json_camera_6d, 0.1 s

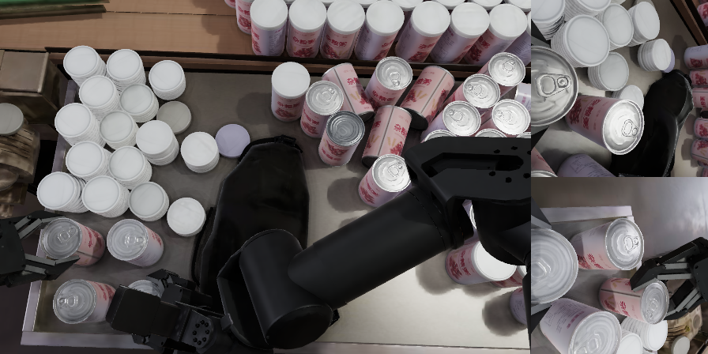R -181 193 679, -67 0 74, 30 -92 27, 64. L -321 103 711, 64 -8 77, 43 86 -27, 64. Camera 794, 0 -29 -96
{"right": {"position": [-0.181, 0.193, 0.679], "rotation": [-0.677, -0.403, -0.617, 0.295, -0.915, 0.274], "gripper": 0.064}, "left": {"position": [-0.321, 0.103, 0.711], "rotation": [0.638, -0.504, -0.582, 0.433, 0.860, -0.269], "gripper": 0.064}}

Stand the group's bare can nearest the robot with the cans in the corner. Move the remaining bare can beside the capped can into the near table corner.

{"right": {"position": [-0.181, 0.194, 0.680], "rotation": [-0.677, -0.407, -0.614, 0.295, -0.914, 0.280], "gripper": 0.079}, "left": {"position": [-0.321, 0.102, 0.711], "rotation": [0.639, -0.502, -0.583, 0.432, 0.861, -0.267], "gripper": 0.079}}
